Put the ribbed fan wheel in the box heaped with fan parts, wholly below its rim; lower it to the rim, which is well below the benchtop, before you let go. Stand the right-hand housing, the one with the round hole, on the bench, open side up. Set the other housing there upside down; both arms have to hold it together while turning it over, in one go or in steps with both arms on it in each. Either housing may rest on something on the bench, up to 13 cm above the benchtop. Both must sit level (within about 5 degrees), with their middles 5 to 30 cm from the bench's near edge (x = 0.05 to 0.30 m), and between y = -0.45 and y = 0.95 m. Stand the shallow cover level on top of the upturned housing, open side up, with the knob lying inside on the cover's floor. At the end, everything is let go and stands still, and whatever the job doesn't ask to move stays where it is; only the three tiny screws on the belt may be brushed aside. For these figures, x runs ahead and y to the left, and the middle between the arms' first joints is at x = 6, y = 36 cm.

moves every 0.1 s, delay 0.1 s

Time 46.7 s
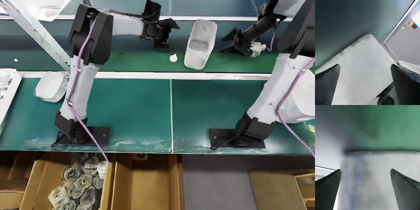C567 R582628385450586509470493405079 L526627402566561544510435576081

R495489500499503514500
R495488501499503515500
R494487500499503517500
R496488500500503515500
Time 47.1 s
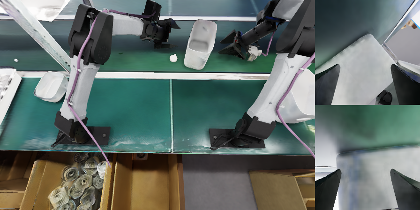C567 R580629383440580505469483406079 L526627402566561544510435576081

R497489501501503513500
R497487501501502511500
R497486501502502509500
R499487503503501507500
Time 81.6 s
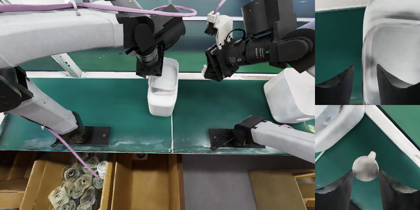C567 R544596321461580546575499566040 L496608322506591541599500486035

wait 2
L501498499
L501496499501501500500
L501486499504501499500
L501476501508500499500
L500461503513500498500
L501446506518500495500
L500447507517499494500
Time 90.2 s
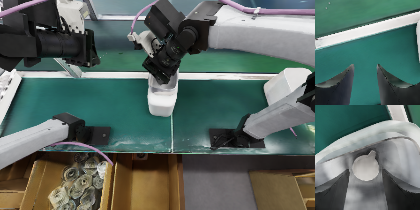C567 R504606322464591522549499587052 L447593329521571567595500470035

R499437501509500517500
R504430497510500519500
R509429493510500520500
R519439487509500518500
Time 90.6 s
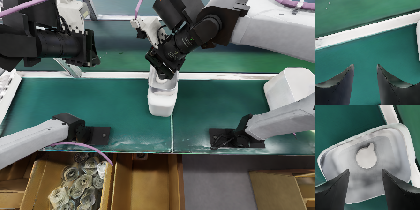C567 R506592321453583529550498587052 L447593329521571567595500470035

R524451483507500516500
R527465480504499512500
R519481485502499507500
R516487487501499506500
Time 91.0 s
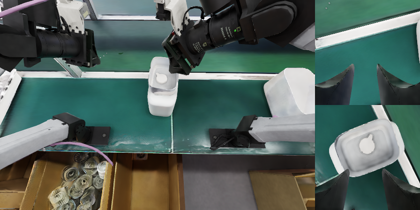C567 R514579316443574535550498586052 L447593329521571567595500470035

R515490487501499506500
R517489486501499506500
R514486488502499506500
R512488490502499506500
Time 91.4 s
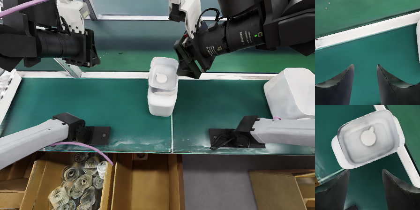C567 R519578312441572536551498586052 L447593329521571567595500470035

R510491491501499505500
R507493493501499504500
R506493494501499504500
R506493493501499504500
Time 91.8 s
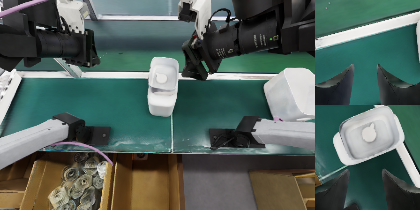C567 R521577310440571537551499586052 L447593329521571567595500470035

R508493492501499504500
R508492492501499504500
R506493494501499504500
R503494496500499504500
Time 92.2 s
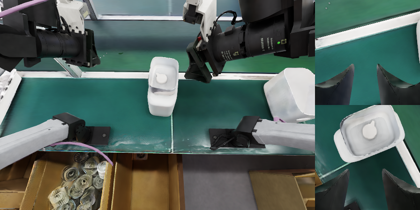C567 R523577309439570537551499586052 L447593329521571567595500470035

R502494497500499503500
R501494497500499503500
R501494497501499503500
R501494498501499503500
R501494498501499503500
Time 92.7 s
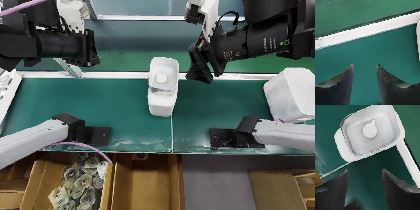C567 R523576309438569537551499586052 L447593329521571567595500470035

R500496499
hold
hold
hold
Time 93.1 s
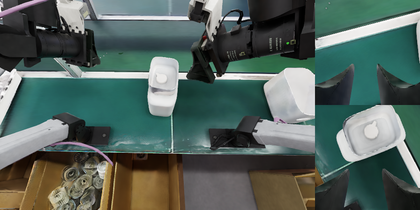C567 R523575308437568536550500587052 L447593329521571567595500470035

hold
hold
hold
hold
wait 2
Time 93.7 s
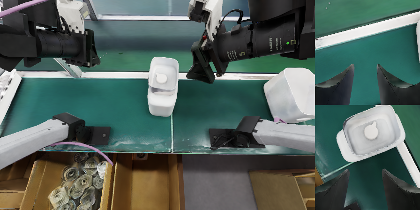C567 R523575308436568537550500587052 L447593329521571567595500470035

hold
hold
hold
hold
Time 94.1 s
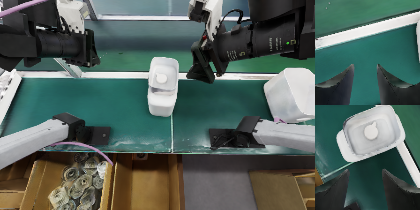C567 R523575308436568537550500587052 L447593329521571567595500470035

hold
hold
hold
hold
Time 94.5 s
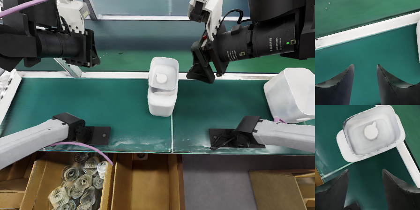C567 R523575308436568537550500587052 L447593329521571567595500470035

done
